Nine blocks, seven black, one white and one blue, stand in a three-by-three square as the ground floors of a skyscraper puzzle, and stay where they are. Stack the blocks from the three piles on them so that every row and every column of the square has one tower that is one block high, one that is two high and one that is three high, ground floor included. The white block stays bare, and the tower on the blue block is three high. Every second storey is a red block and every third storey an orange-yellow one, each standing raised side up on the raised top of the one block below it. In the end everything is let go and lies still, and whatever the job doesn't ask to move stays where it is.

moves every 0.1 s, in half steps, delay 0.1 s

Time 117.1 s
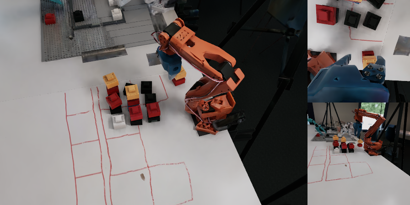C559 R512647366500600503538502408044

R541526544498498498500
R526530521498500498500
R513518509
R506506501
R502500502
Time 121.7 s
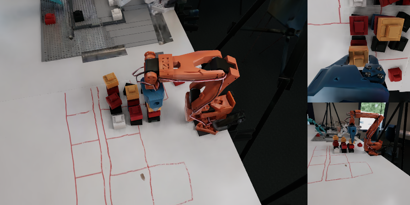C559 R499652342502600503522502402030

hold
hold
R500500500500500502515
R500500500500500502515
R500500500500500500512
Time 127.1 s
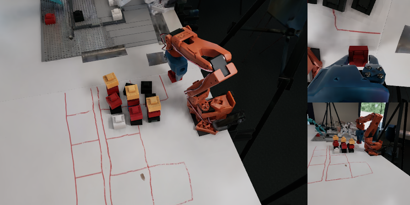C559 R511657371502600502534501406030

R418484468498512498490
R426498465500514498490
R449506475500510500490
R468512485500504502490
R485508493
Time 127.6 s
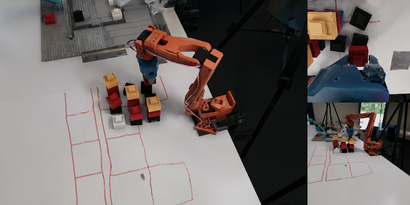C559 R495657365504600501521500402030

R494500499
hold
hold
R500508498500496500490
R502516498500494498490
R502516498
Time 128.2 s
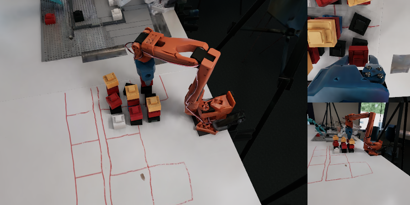C559 R494658365501600502522502402030

R502514498
R500508498
R502504498
hold
hold
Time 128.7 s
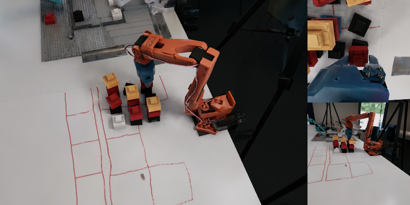C559 R494659365502600502522501402030

hold
hold
R500500498500498500515
R498500498500500500515
R498500500500500500512
hold
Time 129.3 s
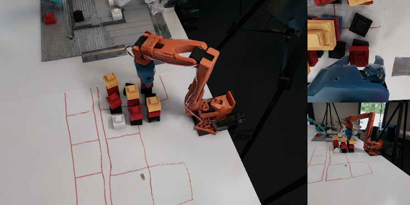C559 R494660365502600502523501403042

hold
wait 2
R500484498500500502500
R500468496
R504440498
R502414502500504504500
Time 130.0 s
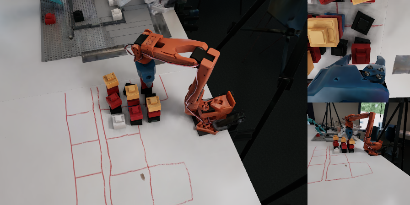C559 R495654364505600500523499403044

R500424502505504512500
R500444502508502515500
R502470500505502510500
R502488500
R502496500
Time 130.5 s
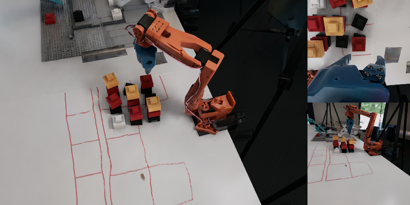C559 R494643364498600504523505403044

R504496500
R504496500
R502496500
hold
hold
hold
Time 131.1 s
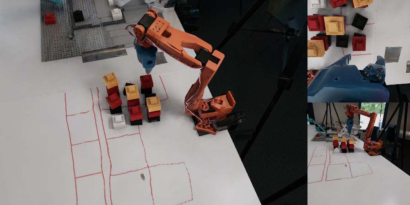C559 R494642364497600504523505403044

hold
hold
hold
hold
hold
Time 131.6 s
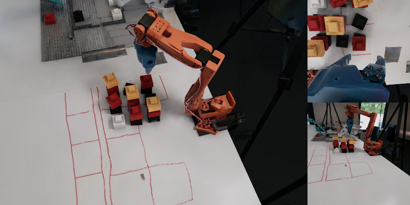C559 R494642364497600504523505403044

hold
hold
hold
hold
hold
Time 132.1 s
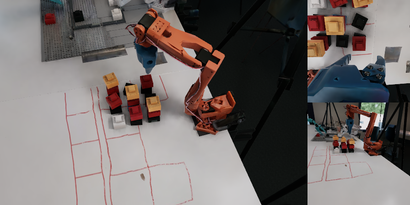C559 R494642364497600504523505403044

done
